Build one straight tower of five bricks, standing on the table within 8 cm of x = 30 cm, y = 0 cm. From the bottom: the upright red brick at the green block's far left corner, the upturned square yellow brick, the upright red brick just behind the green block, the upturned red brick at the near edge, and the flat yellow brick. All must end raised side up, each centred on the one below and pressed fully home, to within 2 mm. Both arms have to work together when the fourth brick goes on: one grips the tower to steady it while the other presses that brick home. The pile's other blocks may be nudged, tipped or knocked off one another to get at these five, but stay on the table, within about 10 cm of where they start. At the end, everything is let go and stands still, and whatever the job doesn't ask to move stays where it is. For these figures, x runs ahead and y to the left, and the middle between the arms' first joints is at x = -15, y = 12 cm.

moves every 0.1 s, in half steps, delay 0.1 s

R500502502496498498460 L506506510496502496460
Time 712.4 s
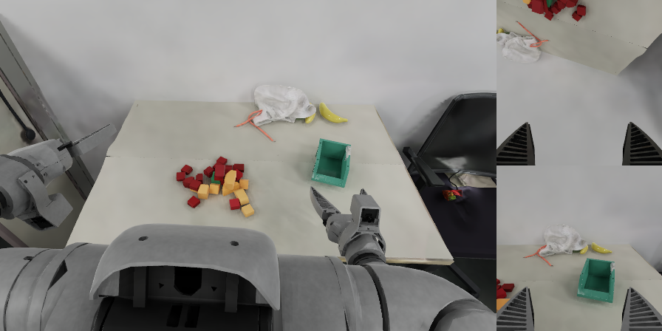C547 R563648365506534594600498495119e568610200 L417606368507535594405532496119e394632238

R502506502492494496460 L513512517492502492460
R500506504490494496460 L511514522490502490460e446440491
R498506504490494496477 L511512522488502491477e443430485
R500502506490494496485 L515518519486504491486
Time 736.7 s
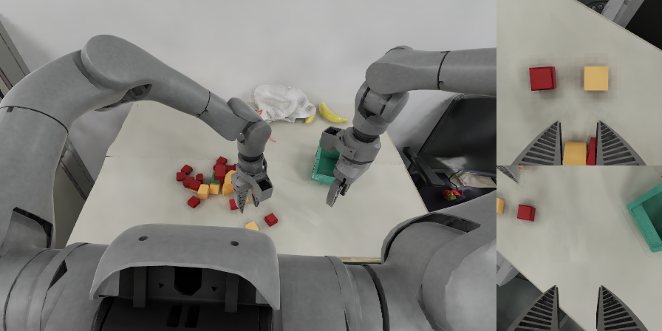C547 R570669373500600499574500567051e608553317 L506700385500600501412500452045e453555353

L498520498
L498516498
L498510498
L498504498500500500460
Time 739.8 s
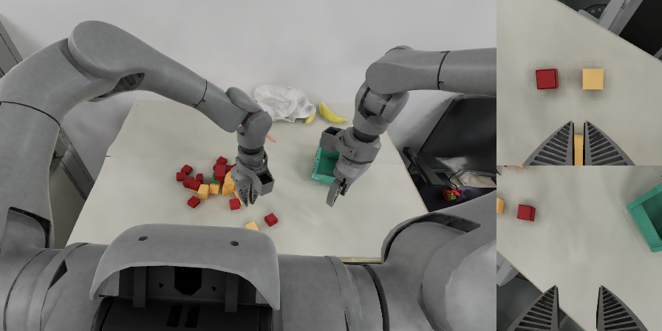C547 R570669373500600499574500567051e608553317 L506692384500600500412500452012e451550352

L507504474502500500518
L505502484502500500508
L505502486
L505502484
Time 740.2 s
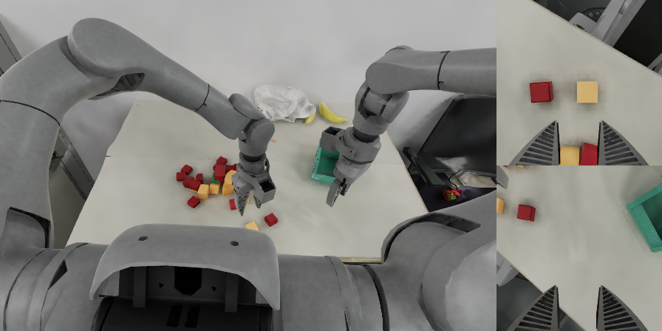C547 R570669373500600499574500567051e608553317 L507693379500600500412500452051e451548352

L505502482
L505502484
L505502486
L505502488
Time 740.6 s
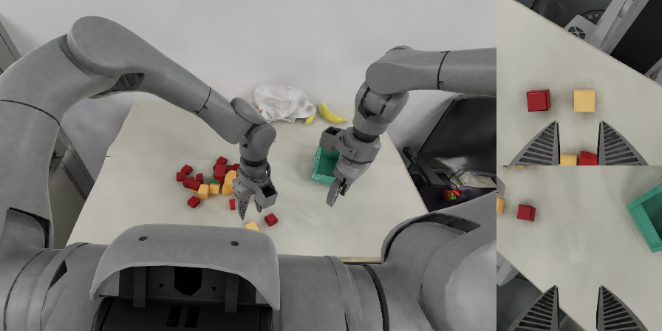C547 R570669373500600499574500567051e608553317 L508693375500600500412500452051e452548351

L506502490
L504502494
L504502494
L504502494
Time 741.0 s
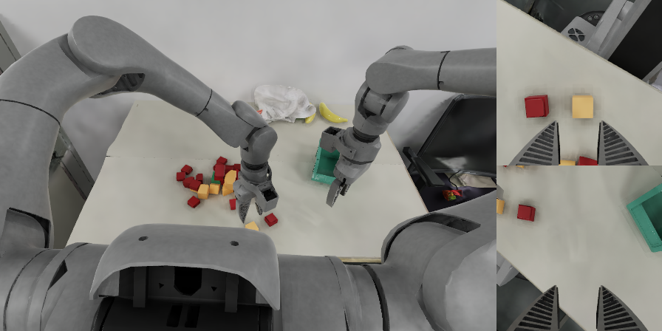C547 R570669373500600499574500567051e608553317 L508694373500600500412500452051e452548351

L504502494
L504502494
L504502494
L504502494
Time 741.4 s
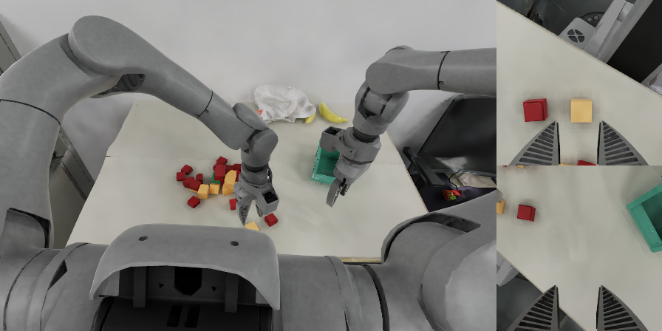C547 R570669373500600499574500567051e608553317 L509694371500600500412500452051e452547351

L504502496
L504500496
L504500496
L504502498
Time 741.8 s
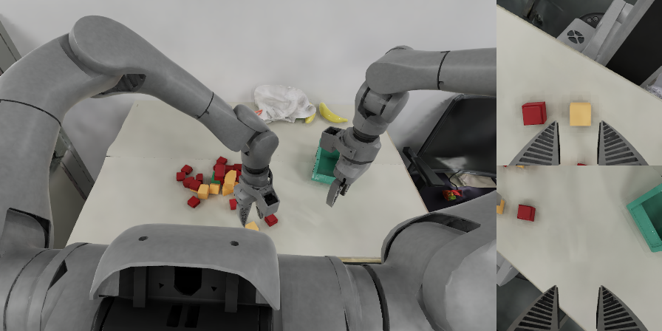C547 R570669373500600499574500567051e608553317 L509694370500600500412500452051e452547351

L502502498
L502502496
L504502496
L504500498
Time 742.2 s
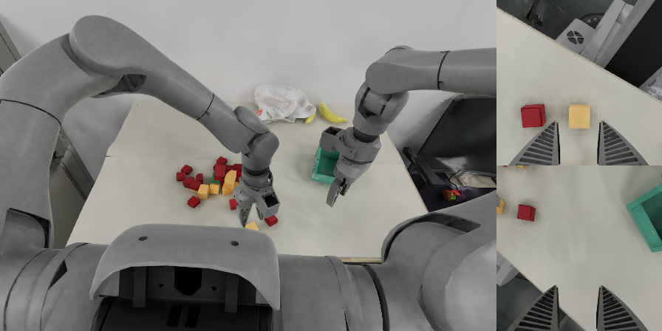C547 R570669373500600499574500567051e608553317 L509695369500600500412500452051e453547351

L504502496
L504502496
L504502496
hold
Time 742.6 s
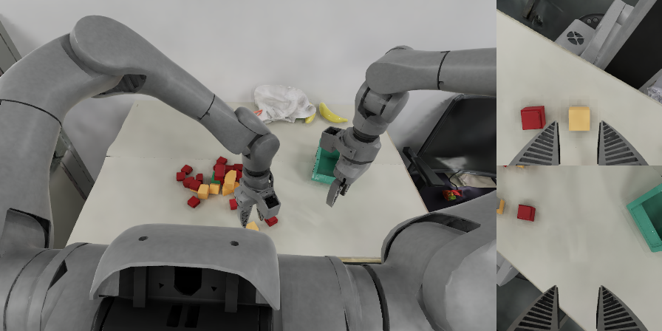C547 R570669373500600499574500567051e608553317 L509695368500600500412500452051e453547351

hold
hold
hold
hold
hold
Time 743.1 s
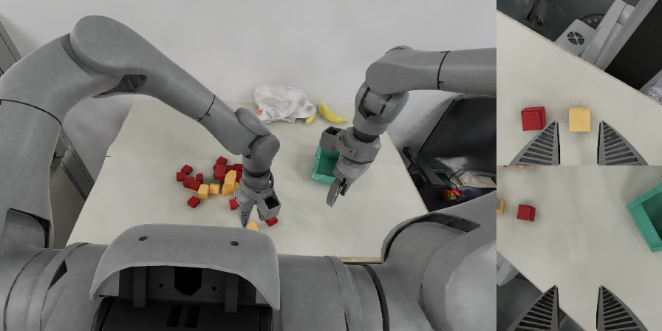C547 R570669373500600499574500567051e608553317 L510695368500600501412500452051e453547351

L500506498500502500494
L500510498500502500494
L498514500
L498516504
L498518504
